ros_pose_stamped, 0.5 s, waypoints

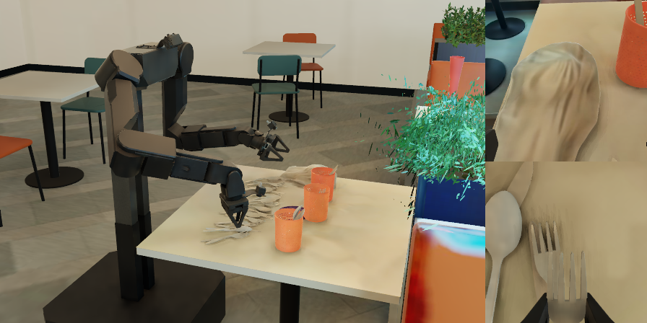R 444 -275 61, 9 6 -99, 65 -76 1, 23. L 440 251 117, 92 5 -38, 4 -100 -2, 99. Camera 1003 -1722 833, -33 88 -34, 94 35 0
right_pose: {position: {x: 0.4438, y: -0.2745, z: 0.0608}, orientation: {x: -0.937, y: -0.343, z: -0.056, w: 0.014}}
right_gripper: {position: 0.0226}
left_pose: {position: {x: 0.4396, y: 0.2506, z: 0.1168}, orientation: {x: -0.830, y: -0.011, z: -0.556, w: 0.022}}
left_gripper: {position: 0.0989}

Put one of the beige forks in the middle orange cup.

right_pose: {position: {x: 0.5270, y: -0.1710, z: 0.1609}, orientation: {x: -0.919, y: -0.231, z: -0.318, w: 0.031}}
right_gripper: {position: 0.0167}
